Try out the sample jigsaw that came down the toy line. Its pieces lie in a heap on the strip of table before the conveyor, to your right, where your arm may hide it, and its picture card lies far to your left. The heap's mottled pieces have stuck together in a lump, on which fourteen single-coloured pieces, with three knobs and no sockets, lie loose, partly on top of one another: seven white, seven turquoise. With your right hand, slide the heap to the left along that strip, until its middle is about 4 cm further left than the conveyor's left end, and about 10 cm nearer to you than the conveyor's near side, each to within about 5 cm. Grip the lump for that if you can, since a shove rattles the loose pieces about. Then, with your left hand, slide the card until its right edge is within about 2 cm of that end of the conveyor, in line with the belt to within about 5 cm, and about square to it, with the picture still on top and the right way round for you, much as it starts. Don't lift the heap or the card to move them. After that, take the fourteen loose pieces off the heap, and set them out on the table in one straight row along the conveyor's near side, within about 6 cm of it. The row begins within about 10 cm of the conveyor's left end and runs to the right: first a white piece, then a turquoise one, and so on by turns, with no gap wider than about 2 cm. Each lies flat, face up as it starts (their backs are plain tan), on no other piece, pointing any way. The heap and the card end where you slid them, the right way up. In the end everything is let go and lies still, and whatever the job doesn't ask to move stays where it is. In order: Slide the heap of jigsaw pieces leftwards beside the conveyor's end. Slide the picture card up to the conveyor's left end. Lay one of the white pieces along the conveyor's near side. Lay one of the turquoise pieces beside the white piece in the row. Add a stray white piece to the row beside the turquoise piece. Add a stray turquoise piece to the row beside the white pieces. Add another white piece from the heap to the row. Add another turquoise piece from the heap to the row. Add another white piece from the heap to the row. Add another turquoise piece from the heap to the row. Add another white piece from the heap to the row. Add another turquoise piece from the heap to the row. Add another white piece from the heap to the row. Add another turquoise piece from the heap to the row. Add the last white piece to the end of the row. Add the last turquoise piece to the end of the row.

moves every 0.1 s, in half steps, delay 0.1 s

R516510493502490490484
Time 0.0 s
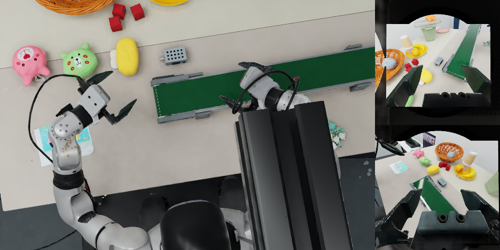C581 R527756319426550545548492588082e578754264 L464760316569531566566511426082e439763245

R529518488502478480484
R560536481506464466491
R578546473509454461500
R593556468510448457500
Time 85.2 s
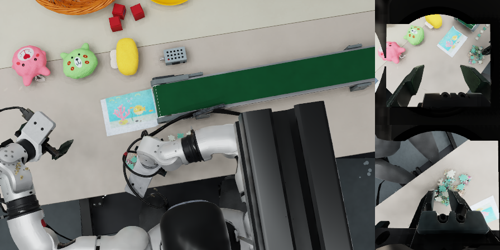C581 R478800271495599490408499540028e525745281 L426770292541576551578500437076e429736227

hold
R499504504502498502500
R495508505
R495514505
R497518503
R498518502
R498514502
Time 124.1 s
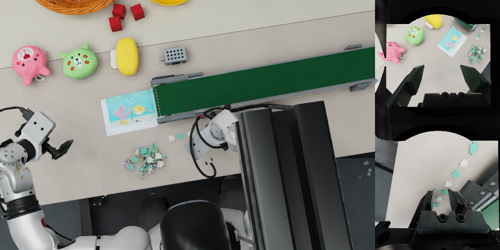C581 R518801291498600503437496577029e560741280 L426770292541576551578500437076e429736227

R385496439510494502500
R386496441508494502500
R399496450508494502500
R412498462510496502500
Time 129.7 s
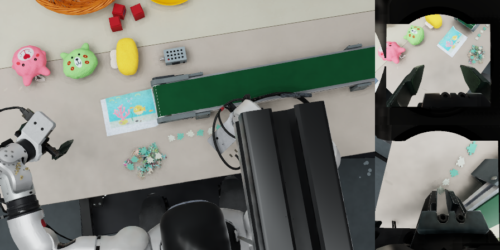C581 R535801299499600502429498570016e571737274 L426770292541576551578500437076e429736227

R545528520495500497500
R522522511
R513518505
R508510502
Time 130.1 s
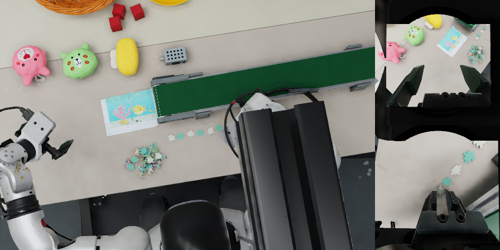C581 R541805302501600499428501569016e571738274 L426770292541576551578500437076e429736227

R504506499
R502504498
R504504499
R502504498
R502504498
R502502500500502500514
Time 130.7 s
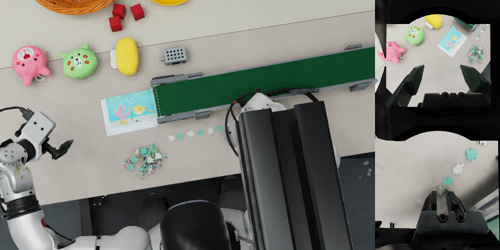C581 R542806302501600499428501569016e571739274 L426770292541576551578500437076e429736227

R502500500500502500513
R502500500500502500507
hold
hold
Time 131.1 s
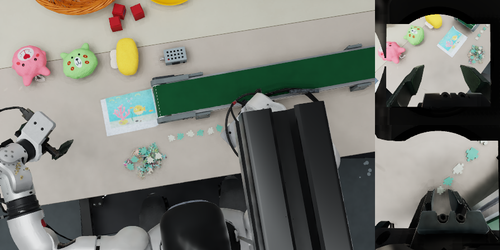C581 R542806302501600499428501569028e571739274 L426770292541576551578500437076e429736227

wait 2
R498488498
R495478497
R464466488500496502500
R435462479500494502500
R401474467
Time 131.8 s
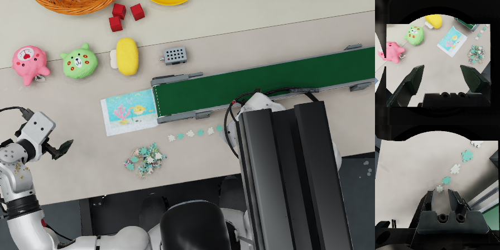C581 R540802301501600500428501570028e570738274 L426770292541576551578500437076e429736227

R381488456498496502500
R371494452498496500500
R377494456
R376494457500500498500
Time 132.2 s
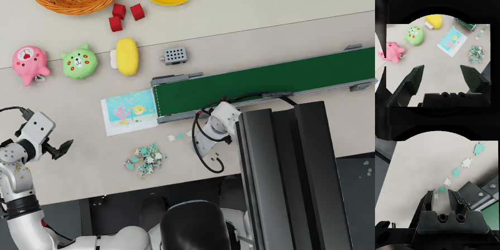C581 R518801294501600499425501566028e560739280 L426770292541576551578500437076e429736227

R378494460500500500500
R377494462
R378494466502502500500
R377494464
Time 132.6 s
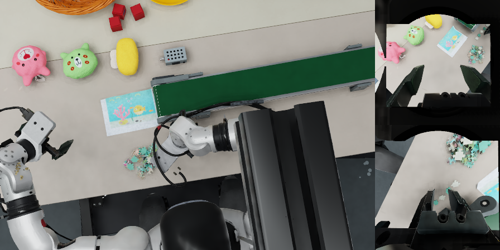C581 R495801285501600498423502564028e539743284 L426770292541576551578500437076e429736227

R378494468502502498500
R391494473
R402494478500500500500
R433500487
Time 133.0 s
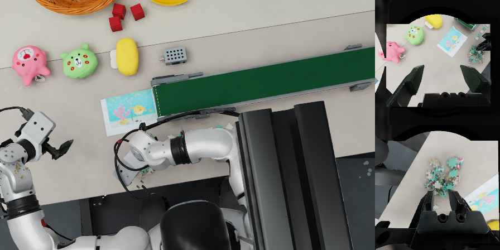C581 R474801277502600498422503563028e518745278 L426770292541576551578500437076e429736227

R452506493
R477504501
R489500504
R497496505
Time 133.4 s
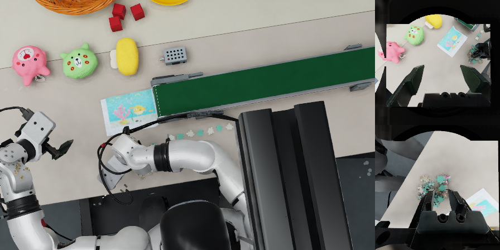C581 R467802275502600497423503563028e511746272 L426770292541576551578500437076e429736227

R498496502
R498496500
R498496500
hold
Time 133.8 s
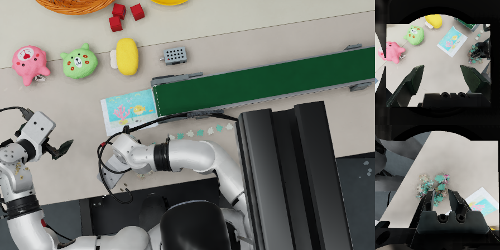C581 R467802276502600497423503563028e511746272 L426770292541576551578500437076e429736227

hold
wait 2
R500514500
R502526502502500498500
R502528502
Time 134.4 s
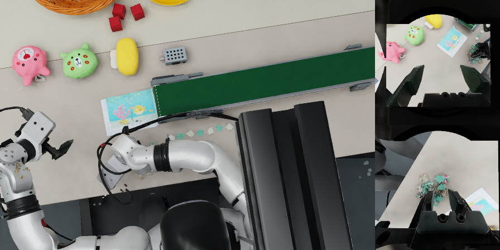C581 R466802275502600498422503563028e510746272 L426770292541576551578500437076e429736227

R502522502
R500512502
R500508500
R500506500
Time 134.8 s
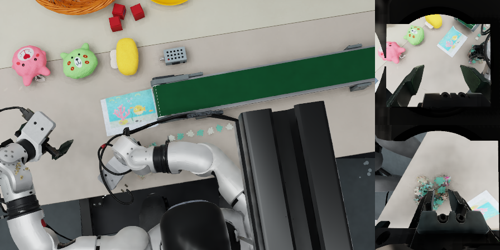C581 R466805276502600499422503563028e510748271 L426770292541576551578500437076e429736227

R500504498
R502504498
R502504498
R502504500
hold
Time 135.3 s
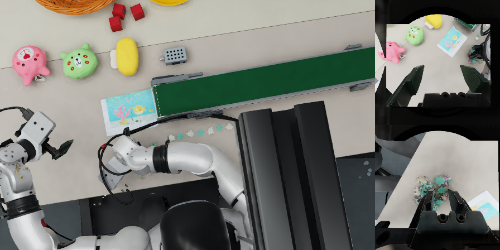C581 R467805276502600499422503563028e510748271 L426770292541576551578500437076e429736227

R500502500500500500495
R500500498500498500495
R500500500500500500494
R500500500500500500494
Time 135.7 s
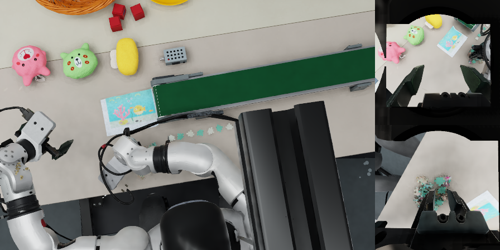C581 R467806276502600499422503563023e510748271 L426770292541576551578500437076e429736227

R500500500500500500494
R500500500500500500494
R500500500500500500494
R500500500500500500494
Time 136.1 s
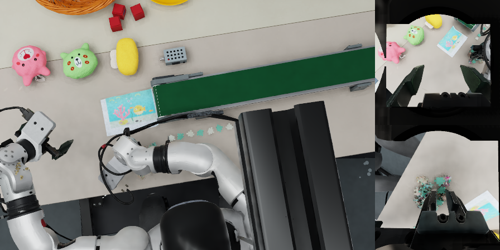C581 R467806276503600499422503563017e510748271 L426770292541576551578500437076e429736227

R500494500500500500495
R500490500500500500507
R500490500
R498492500
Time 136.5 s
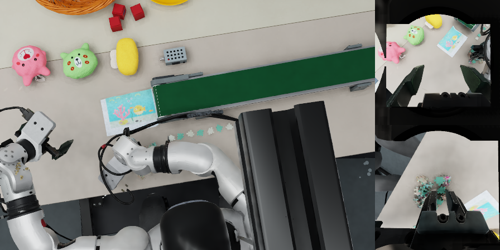C581 R467805276502600499422502562017e510748271 L426770292541576551578500437076e429736227

R498496500
hold
hold
R498496498
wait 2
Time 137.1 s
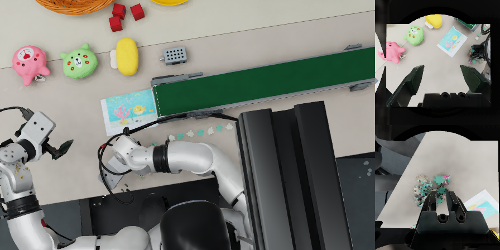C581 R466804276502600499422502562017e510747271 L426770292541576551578500437076e429736227

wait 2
R504490501
R508478502
R537476508
R564480517
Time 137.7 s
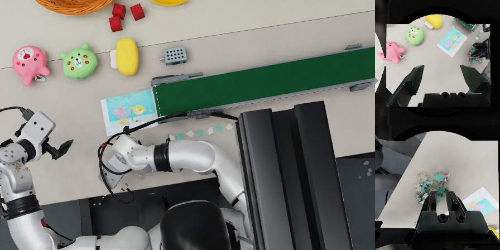C581 R468802277502600500422502563017e513746273 L426770292541576551578500437076e429736227

R601490525
R620498523498494502500
R633502526498494502500
R630502521497490503500
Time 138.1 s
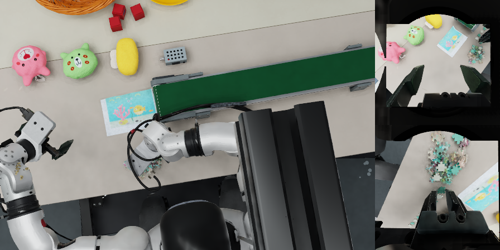C581 R487800285503600500425502566017e530743282 L426770292541576551578500437076e429736227

R628502523497490503500
R627502527499490504500
R626502531500490502500
R626502533500490502500
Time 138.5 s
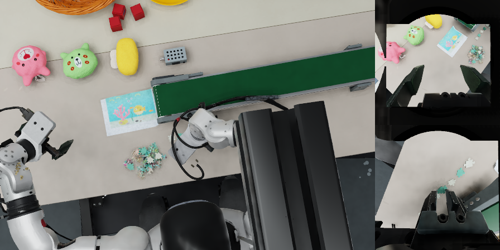C581 R513800292502600499425502566017e554740282 L426770292541576551578500437076e429736227

R627502535500490502500
R631502538499490504500
R615512536500492502500
R600522531500494502500
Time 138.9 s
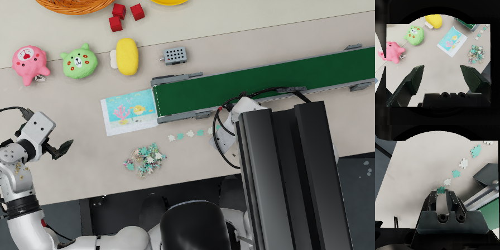C581 R536800299501600499423502564017e570736275 L426770292541576551578500437076e429736227

R569528522
R550528515
R527522506
R514518501
